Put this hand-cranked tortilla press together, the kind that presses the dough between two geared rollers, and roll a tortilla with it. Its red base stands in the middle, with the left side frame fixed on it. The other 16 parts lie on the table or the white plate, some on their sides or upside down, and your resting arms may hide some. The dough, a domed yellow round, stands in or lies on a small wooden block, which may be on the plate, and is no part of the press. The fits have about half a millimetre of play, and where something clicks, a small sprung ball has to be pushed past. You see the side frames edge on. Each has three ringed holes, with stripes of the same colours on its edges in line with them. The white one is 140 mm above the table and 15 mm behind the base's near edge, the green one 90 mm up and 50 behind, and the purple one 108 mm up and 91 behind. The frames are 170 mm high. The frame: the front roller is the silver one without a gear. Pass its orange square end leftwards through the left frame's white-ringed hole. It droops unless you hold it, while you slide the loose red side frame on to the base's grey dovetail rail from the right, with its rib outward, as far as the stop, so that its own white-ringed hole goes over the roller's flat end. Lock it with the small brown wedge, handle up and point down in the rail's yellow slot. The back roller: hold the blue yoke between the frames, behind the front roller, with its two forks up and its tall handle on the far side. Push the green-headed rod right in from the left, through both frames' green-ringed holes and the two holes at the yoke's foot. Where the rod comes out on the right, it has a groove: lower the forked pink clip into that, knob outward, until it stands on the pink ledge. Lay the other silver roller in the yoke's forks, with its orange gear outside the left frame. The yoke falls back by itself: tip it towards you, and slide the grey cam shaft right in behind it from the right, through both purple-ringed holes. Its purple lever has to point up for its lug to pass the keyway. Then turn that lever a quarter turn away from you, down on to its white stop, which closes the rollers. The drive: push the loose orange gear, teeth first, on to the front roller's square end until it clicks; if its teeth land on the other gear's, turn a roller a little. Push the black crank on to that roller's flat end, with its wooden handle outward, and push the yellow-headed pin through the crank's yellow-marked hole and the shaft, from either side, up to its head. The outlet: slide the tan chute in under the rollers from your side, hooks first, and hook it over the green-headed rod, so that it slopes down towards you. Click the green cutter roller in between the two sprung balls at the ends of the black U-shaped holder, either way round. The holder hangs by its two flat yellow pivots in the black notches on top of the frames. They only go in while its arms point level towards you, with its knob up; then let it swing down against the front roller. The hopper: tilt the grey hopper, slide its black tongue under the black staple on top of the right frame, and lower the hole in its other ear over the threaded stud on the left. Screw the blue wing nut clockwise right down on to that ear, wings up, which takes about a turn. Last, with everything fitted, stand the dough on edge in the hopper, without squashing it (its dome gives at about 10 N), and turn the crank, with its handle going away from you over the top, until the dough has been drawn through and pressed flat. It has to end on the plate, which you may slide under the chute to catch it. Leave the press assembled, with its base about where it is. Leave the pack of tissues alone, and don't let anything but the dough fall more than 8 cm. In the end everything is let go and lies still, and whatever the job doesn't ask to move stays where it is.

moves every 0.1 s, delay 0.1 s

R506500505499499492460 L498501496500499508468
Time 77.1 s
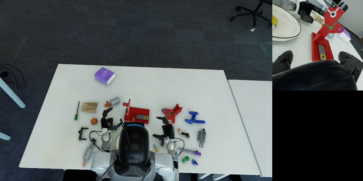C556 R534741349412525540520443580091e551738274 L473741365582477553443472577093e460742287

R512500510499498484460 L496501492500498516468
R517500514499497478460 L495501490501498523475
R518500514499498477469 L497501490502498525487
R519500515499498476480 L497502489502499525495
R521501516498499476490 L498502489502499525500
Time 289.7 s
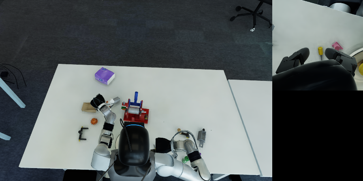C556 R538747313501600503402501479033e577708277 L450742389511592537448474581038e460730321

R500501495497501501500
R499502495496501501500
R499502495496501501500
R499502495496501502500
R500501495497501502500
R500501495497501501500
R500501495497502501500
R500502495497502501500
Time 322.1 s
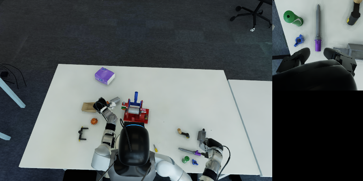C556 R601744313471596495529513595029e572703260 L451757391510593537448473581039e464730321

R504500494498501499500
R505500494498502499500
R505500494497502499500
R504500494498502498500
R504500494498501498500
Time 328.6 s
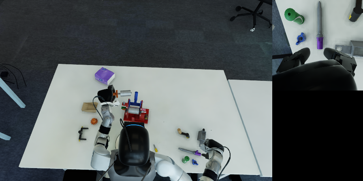C556 R602744312473596494530515594029e572702259 L472716391533574558502438578018e454730320

L521496500507510500490
L520499500507510500490
L521501500507510500490
L515503500504508500490
L511507499503506500490
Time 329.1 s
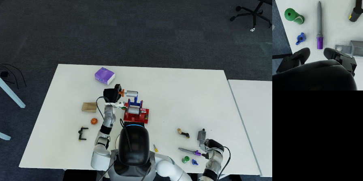C556 R602744312473596494530515594029e572702259 L480714391538568562514429569018e455731319

L508509498503505500490
L507510497503505500490
L506509498503505499490
L506508498502505499490
L505508498502505499490
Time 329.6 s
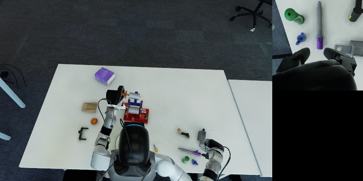C556 R602744312473596494530515594029e572702259 L483717391541566564520426564018e455732318

L504507498502504499490
L502506498
L500504499
L499503499
L498502499
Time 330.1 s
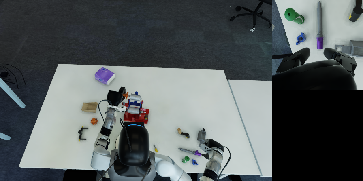C556 R602744312473596494530515594029e572702259 L484718390542564564523424561018e454732317

L498502499
L498502499
L498502499
L498502499
hold
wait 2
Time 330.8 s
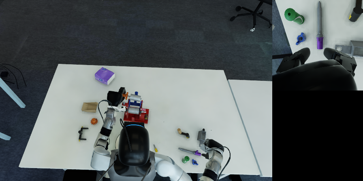C556 R602744312473596494530515594029e572702259 L484719390543564563521425562018e454732317

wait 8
L501502500
L502503500500499501490
L501504499
L501505499
L500506498
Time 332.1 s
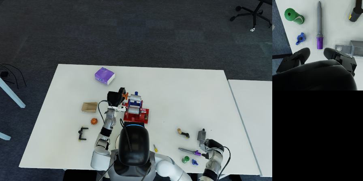C556 R602744312473596494530515594029e572702259 L484720390543565563520425563018e454733316

L501505498
L501503499
hold
hold
hold
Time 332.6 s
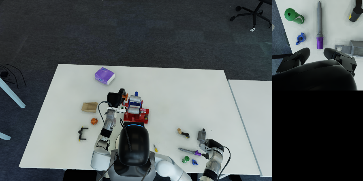C556 R602744312473596494530515594029e572702259 L484721389543565563520425563018e454733315

L502500500
L503501499501500500490
L503501499
L503501499
hold
hold
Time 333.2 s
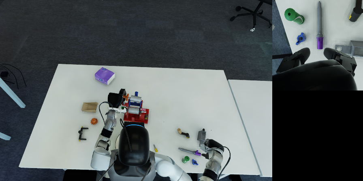C556 R602744312473596494530515594029e572702259 L485721389543564564520425563018e455734315

L501502499500499498490
L500504498500498497490
L500505498500498496490
L500505498500499497490
L500505498
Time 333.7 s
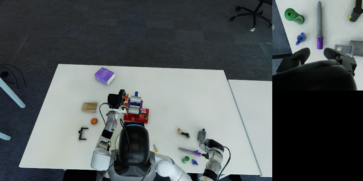C556 R602744312473596494530515594029e572702259 L484723389544562565515424563018e456735314

L499505498499500498490
L499505498
L499504498
L498504498
L499504498
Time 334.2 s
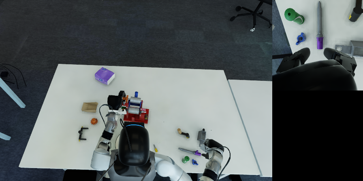C556 R602744312473596494530515594029e572702259 L484725388544563565515424564018e456735312

L499503499
hold
hold
hold
hold
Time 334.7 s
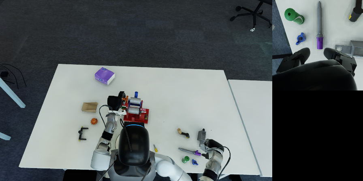C556 R602744312473596494530515594029e572702259 L484725387544562565514424563018e456736312

L499502499
L498503499
L499503499
L499502498
L500503499
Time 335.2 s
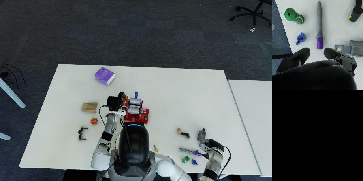C556 R602744312473596494530515594029e572702259 L484727387545562565514424563018e456736311

L500503499
L500504499
L500505499
L500506499
L500507499
